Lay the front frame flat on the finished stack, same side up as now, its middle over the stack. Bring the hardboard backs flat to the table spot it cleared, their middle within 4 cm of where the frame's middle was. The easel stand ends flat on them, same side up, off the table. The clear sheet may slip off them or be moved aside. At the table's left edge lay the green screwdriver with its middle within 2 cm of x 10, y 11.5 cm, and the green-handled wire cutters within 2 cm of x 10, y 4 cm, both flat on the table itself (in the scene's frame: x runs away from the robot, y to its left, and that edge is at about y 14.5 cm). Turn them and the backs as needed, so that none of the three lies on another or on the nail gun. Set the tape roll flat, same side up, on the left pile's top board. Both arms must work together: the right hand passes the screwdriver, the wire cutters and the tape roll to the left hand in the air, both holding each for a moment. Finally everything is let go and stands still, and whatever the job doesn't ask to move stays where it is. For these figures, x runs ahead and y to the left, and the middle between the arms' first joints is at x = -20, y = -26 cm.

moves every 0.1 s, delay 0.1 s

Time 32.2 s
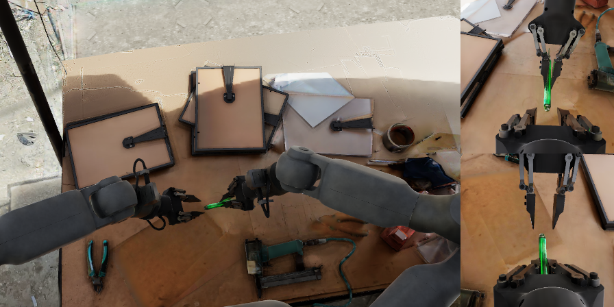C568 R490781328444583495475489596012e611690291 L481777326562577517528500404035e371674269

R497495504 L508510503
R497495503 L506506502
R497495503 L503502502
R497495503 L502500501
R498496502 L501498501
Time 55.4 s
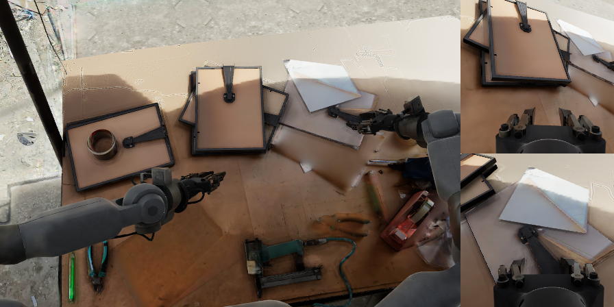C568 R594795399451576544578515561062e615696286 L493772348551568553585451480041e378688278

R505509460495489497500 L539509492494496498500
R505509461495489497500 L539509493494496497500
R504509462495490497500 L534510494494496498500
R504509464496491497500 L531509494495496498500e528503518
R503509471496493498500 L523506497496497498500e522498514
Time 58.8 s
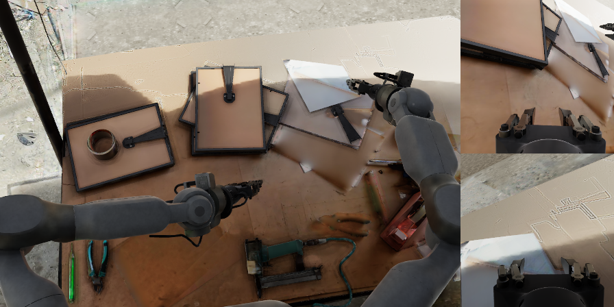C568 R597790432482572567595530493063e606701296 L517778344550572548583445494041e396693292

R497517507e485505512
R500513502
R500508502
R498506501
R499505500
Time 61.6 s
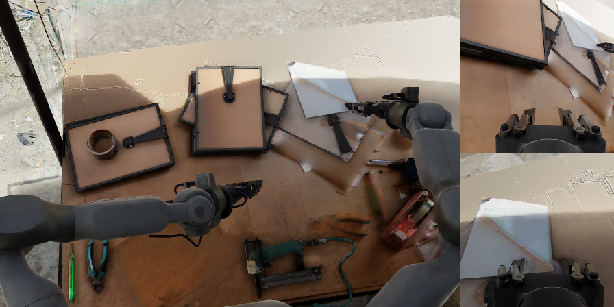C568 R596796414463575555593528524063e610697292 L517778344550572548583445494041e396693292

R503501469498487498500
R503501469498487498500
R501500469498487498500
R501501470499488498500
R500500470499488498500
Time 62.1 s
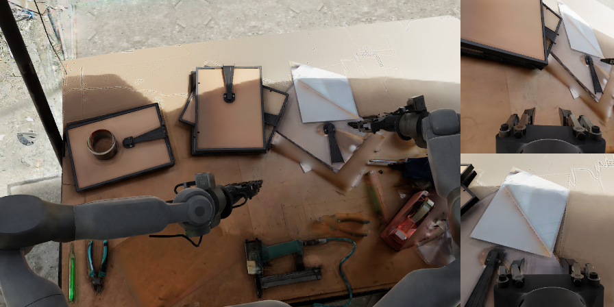C568 R596796399454578543586526545063e614693287 L517778344550572548583445494041e396693292

R499500468499488498500
R499500469499488498500
R499500469499488499500
R499500472499489499500
R499500474499490498500
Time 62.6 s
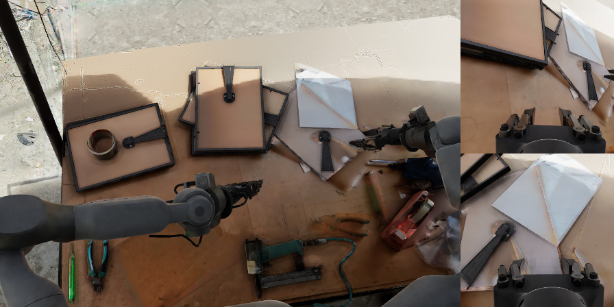C568 R595796384448580531574524562063e618690283 L517778344550572548583445494040e396693292

R499500481499493499500
R499500487499496500500
R501500493
R501500497
hold
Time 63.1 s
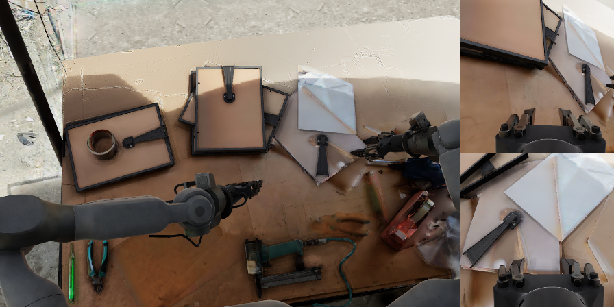C568 R594796378447581526569524568063e620689280 L517778344550572548583445494040e396693292

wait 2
R500499500 L502500501
R500498502 L503501502
R496498507 L506502505499499499500
R493497513 L509503508498499498500
R488498515 L511503510e511500505
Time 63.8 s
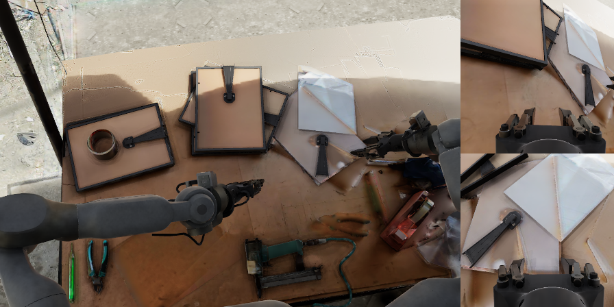C568 R594796379447581525569524568063e619689281 L518778345551572548583444495040e397693293

R487498515 L511503512499500498500e511500506
R490500506 L511504513499500498500
R493500498 L510504514499499498500
R496500486501499499500 L512504511498499498500
R497500478 L512504511498499498500
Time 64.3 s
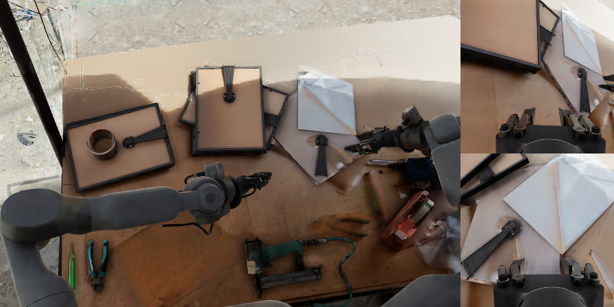C568 R590796381448581525569523569063e618689282 L524780351553571546581441497040e403695296

R498500472 L512504512499500497500
R499500470 L512504512499500497500
R499500468499500499500 L511504512498499498500
R498500468 L512503512
R496500468500499499500 L512504512499499498500
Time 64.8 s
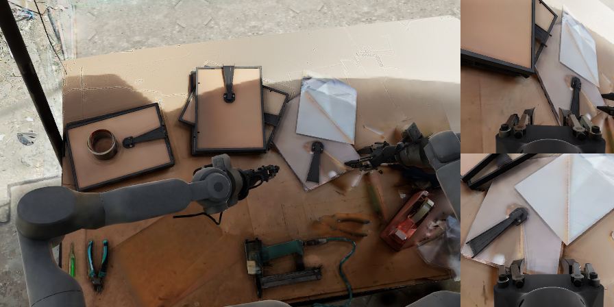C568 R589797368449582525568522570063e625687270 L530783356555570544579438499040e408699297

R495500468 L512504512498499497500
R494500470 L510504511498500498500
R494500473500500500500 L509503512499500498500
R495500481 L507502508
R496500487 L504502505
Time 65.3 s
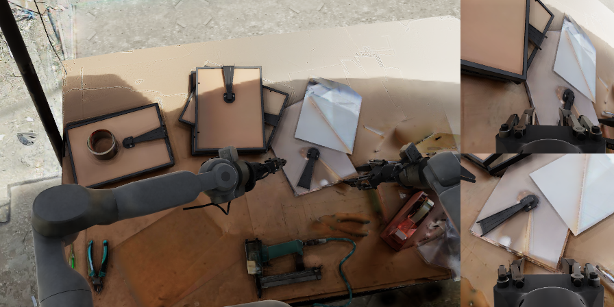C568 R586797354449583524568521571063e630688257 L535784361558570543577436501040e413701299

R498500493 L503500502
R500500497 Le500505499
Le499505499
hold
L498500501
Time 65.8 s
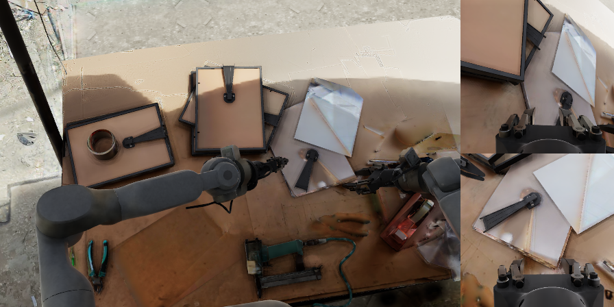C568 R586797352449583524568521571063e631688254 L537785362558569543576435501040e414703299

hold
hold
hold
hold
R500498502 L500499500
R499495504 L500498500
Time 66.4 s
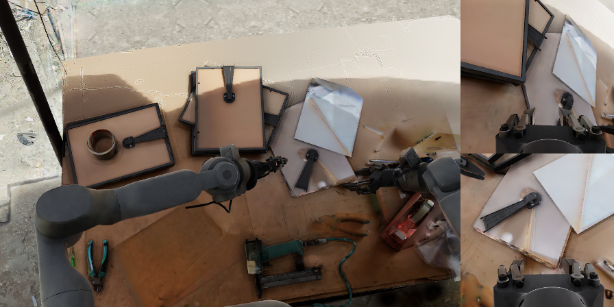C568 R586797352449583524568521571063e631688254 L536785362558569543576435501040e414703299

R495491510499500501500 L500497501500498500500
R490486517498501503500 L500496501
R479486524498501504500 L501495500501498501500
R471488526498500504500 L500495501502497501500
R465493525497500504500 L502495500502498501500
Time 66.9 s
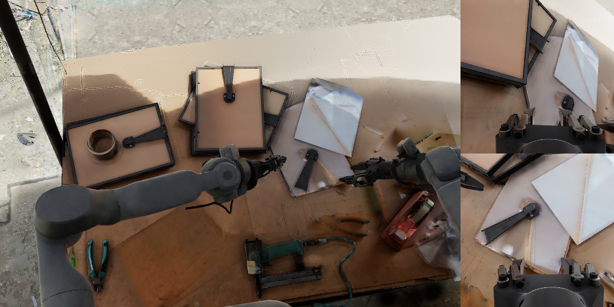C568 R581793356447582521568527568063e629687260 L535784363556570546577436504040e414703299

R464497525497500504500 L502497500501498501500
R470500522498500502500 L501498501502498501500
R477502520499500501500 L501500501502498501500
R490501519 L501503499501498502500
R500501520 L501504499501498502500
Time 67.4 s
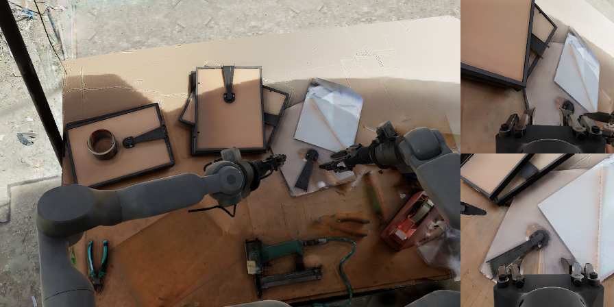C568 R569793365443580518568533565063e624686272 L535783364552569550578437506040e415703299

R508500525 L501505499
R512500528e485497527 L501507499501499501500
R515501530e482499529 L500507499
R517502530 L501507499500498501500
R517504530502499499500 L500506501
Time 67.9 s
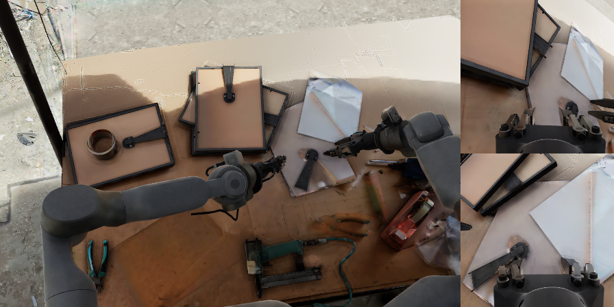C568 R574793377442580518567534566063e617687284 L535786364549569553579439507040e417704300

R517505529502498498500 L501506500501499501500
R517505528503496497500 L499507501
R517504528505494496500 L500507499500499501500
R511505517505493496500 L500506500
R506504506505493496500 L500506500501499501500
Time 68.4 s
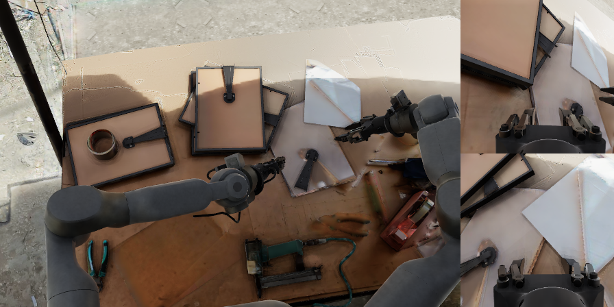C568 R582795388444581518565529570063e608691295 L535788365547570554579440508040e418705300

R496502488505494497500 L500509501
R489500477505495497500 L501511500
R486498470504495498500 L500513500
R486498471504495499500 L500514500
R490500480503497500500 L500512500
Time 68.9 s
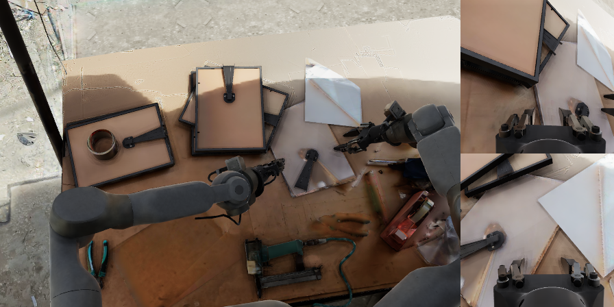C568 R581797381448583519558518579063e614687288 L535793365546569555580440508040e419707299

R494501488 L501508500
R497501495 L501505500
R498502498 L501504500
R498502500 L500503499e504496502
R498502500 L499503499e503496502
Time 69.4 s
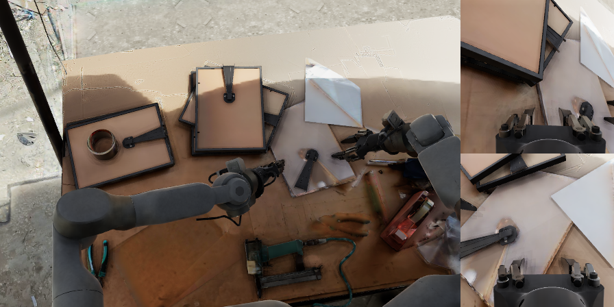C568 R579797377448583520557516581063e618686283 L535795365547569555579440508040e420709299

R499502500 L499503499
R499502500 L499503498
R499502499 L499503498
R498502499 L499503499
R499502500 L499503499
R499502500 L499503498
R499500500 L499501499
R499498500 L500499499
R498497499 L501498501
R496496500 L504497502
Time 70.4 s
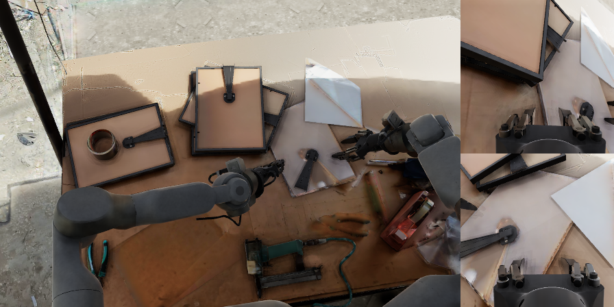C568 R579797376448583520557517581063e618686283 L535795365546569555579440509040e421708300

R494497500501499500500 L507497504
R492498501 L508498506
R488498499501499501500 L509496505
R486497499500498502500 L509495503501500499500
R484494499500498503500 L510492500501501498500
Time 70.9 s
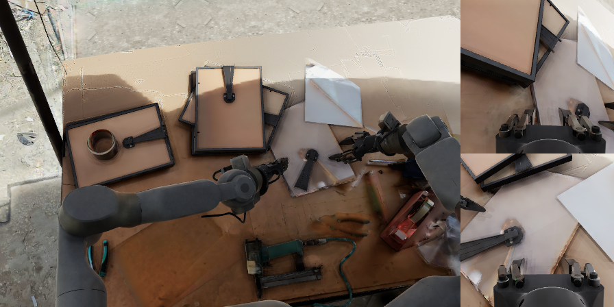C568 R577797375448583519556516581063e619685282 L538794367546570555580440509040e424707300

R478492498500497504500 L514488498501501497500
R477491496500496504500 L516486497501502497500
R476489495500496504500 L518483495502503496500
R481489486500497504500 L522483489502507496500
R486490478500498505500 L526483484502509496500
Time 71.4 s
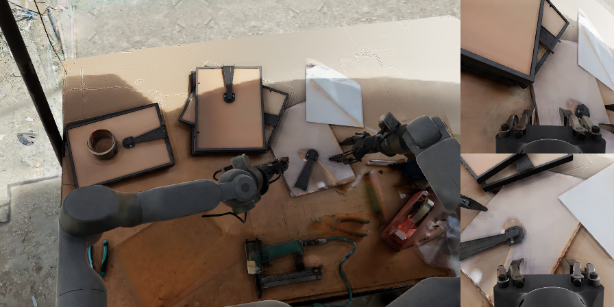C568 R577796374448583519556517581065e619685281 L538794367546570555580440509042e424707300

R491490468500499505500 L530484478501512496500
R495490463501499504500 L533485472501514497500
R492487463501498505500 L532483471502513496500
R488485466501498506500 L532480471502512496500
R481477470500497506500 L526472471501509496500
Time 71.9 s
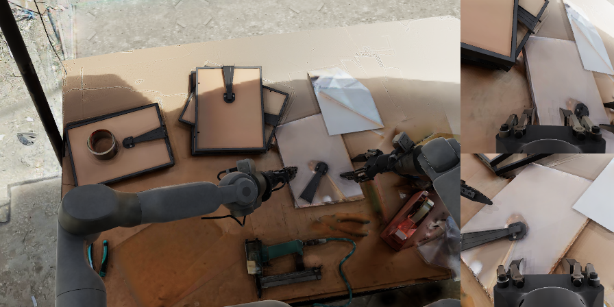C568 R585795359449584521559516579066e628686263 L544792358554570547580440496043e423705301

R476469472500496506500 L522465471501506496500
R473458476502495506500 L518456469501504495500
R473453475502495506500 L517451468502503495500
R474454477502495506500 L516451469502503496500
R475456479502495505500 L517454469501503496507
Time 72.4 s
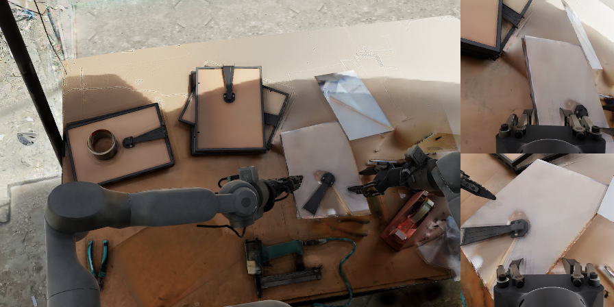C568 R586784346449584520559517579066e632690245 L545780348556569546580440494043e419699301

R475465484501495505500 L517463475501503496500e496496500
R476473488501495505500 L517470480501504496500e497502499
R476482491501495505500 L517480486501504495500
R476487495501495505500 L517485489501503495500
R476489496500495505507 L516487490501503496500
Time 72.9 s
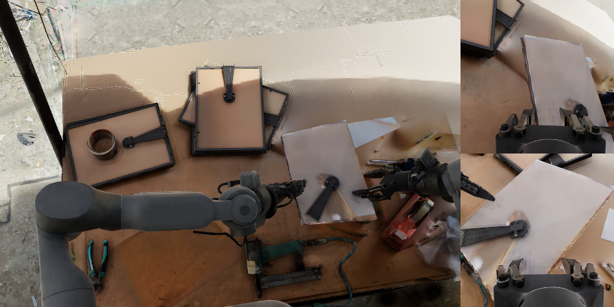C568 R586776341449583521559517579066e633694236 L545772342556569546580440494044e417697301

R476489496500495505500 L516487491501503496500
R476489496500495505500 L516486491501504496500
R476489496500495505500 L516486491501504496500
R476489496500495505500 L516486492501503496500
R476489496501495504500 L516486492501503496500
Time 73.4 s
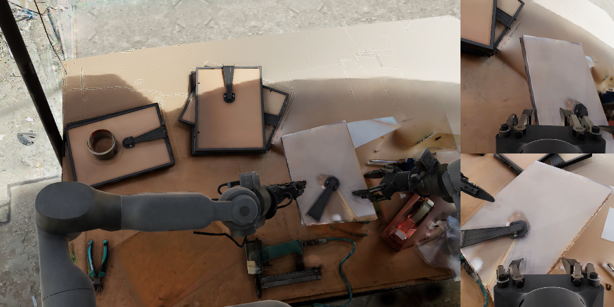C568 R586776341449583521559517579066e633694236 L545772342556569546580440494044e416697301

R476489496501495504500 L516486492501503496500
R476489496500494505500 L516486492501503496500
R476490496500494505500 L516486492501503496500
R476490496500495505500 L516486492501503496500
R476490496500495505500 L516486492501503496500
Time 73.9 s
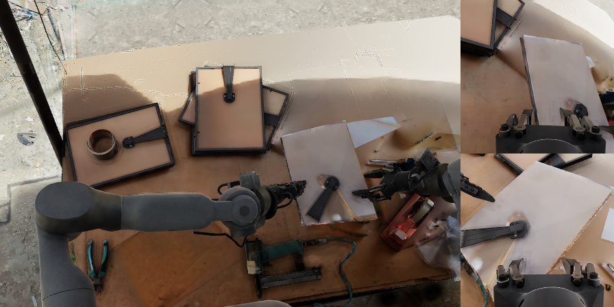C568 R586775341449583521559517579066e633694236 L545772342556569546580440494044e416697301

R476490496500495505500 L516486492501503496500
R469490494500495505500 L509486490502503496500
R462490491501494505500 L503486488502503496500
R447490485502493506500 L487487484501503496500
R435490480501493507500 L475486480501503496500
R425489476501492508500 L464486477502502497500
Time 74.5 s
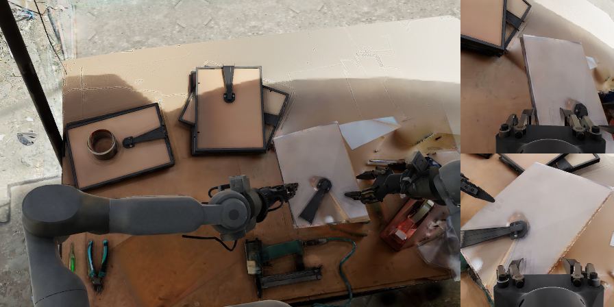C568 R578775339447582522558516580066e633694234 L538771339556569546579440495044e408696297

R422489474502492508500 L460486475502502497500
R420489472502493508500 L459487474501503497500
R420489471502493508500 L458487474501503497500
R421490471501492507500e501491510 L458489473502503497500
R422491471501492507500e501488517 L459491473502503496500e456484462
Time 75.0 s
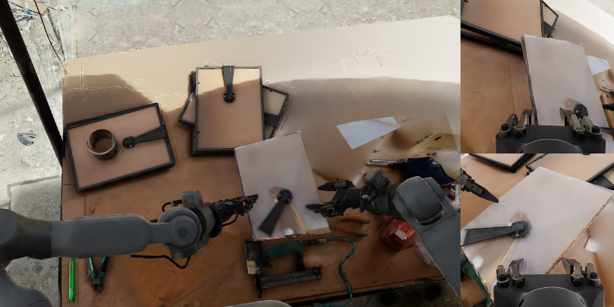C568 R550774331442578523554516582066e633695233 L510771330554569548580440496044e384692283

R422494470500492506500 L458494473501502497500e458485457
R422496469499493505500 L458495474501502498500
R423497469499493504500 L458497474500502497500
R424497469499493504500 L458497475500502497500
R425498469499493503500 L459498475501502497500
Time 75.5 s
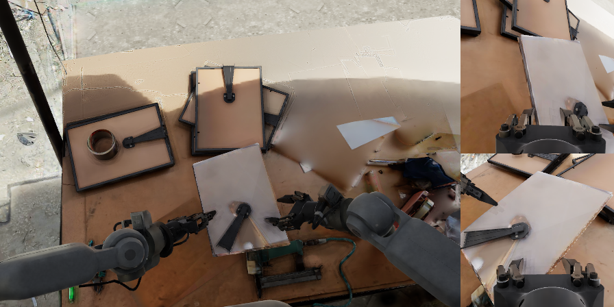C568 R522776322439576522552517584066e632690246 L482773320554569549580440497044e363687257

R427499469499493503500 L460499476501501497500
R429502469499493502500 L462501476500501497500
R430505470498494501500 L463503478500501497500
R432509470497494500500 L465506480499501497500
R432510471497494500500 L465509483
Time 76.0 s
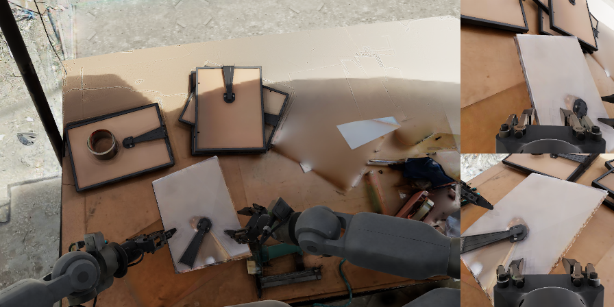C568 R496781315441578521551516584066e621684276 L456778309553569549580440498044e354687224

R433510471497495500500 L466509486500501498500
R434509473497495500500 L468509486500500498500
R442509476497495500500 L477508489
R450508479497495501500 L486508491500501497500
R464506482498496503500 L499505494500501496500
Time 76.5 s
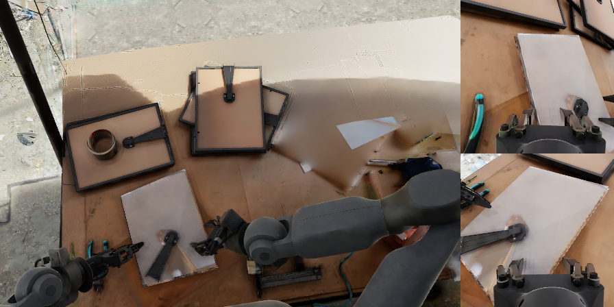C568 R474790308446582518552516584066e598687304 L434787302551571549581442501044e354689203

R474503486499496504500 L509503497500502496500
R485501490499497503514 L511501498501502497500
R491500493499498502500 L509499499501502497500
R497500497499500502496 L502501498500501498500
R504502503500501500490 L493504500500500501500
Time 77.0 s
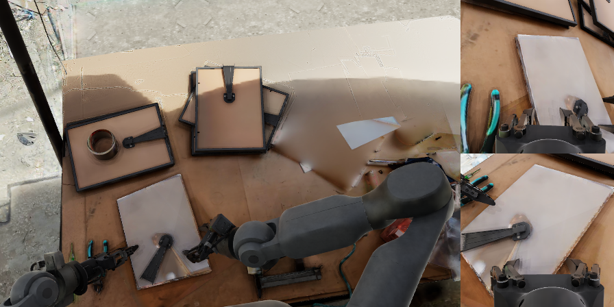C568 R470795305446583516550517585078e591690308 L431791301551571549581441501043e354689202

R506503505500501499491 L491504500500499501500
R506503506 L490505500499498501500
R503501505 L494503500
R501499504 L498502500
R499499502
